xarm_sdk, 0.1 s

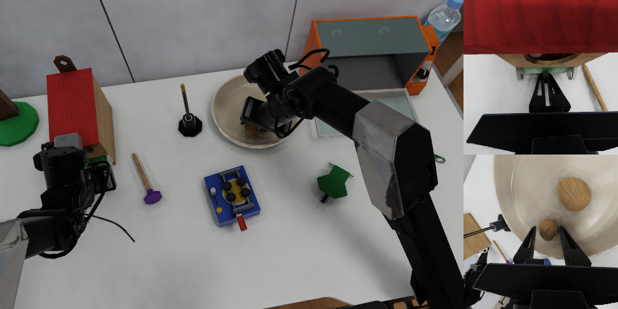R 465 -72 33, 35 26 -90, -34 -86 -38, 46. L 421 291 23, 71 4 -70, 5 -100 -1, 10. Camera 82 49 673, 44 -8 -89, -18 -98 0
right.set_servo_cartesian([465.0, -71.6, 33.0, -157.3, -12.2, -26.6])
right.set_gripper_position(401)
left.set_servo_cartesian([420.8, 290.7, 23.0, -179.5, -45.7, 2.2])
left.set_gripper_position(89)

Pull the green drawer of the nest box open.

right.set_servo_cartesian([465.1, -70.1, 36.6, -157.0, -12.2, -26.5])
right.set_gripper_position(404)
left.set_gripper_position(30)
